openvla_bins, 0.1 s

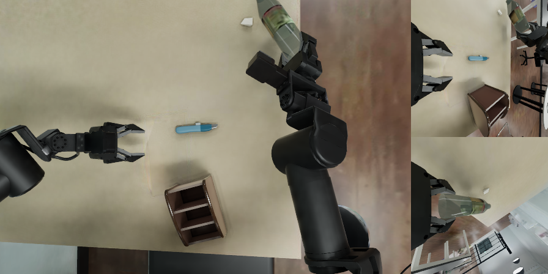R 216 -215 748, 10 -77 63, 47 -52 -71, 59. L -173 16 811, 73 2 69, 0 100 -3, 52. Camera 845, -15 -3 -99

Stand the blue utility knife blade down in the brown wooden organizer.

128 128 128 128 128 128 45 135 123 129 127 129 126 123
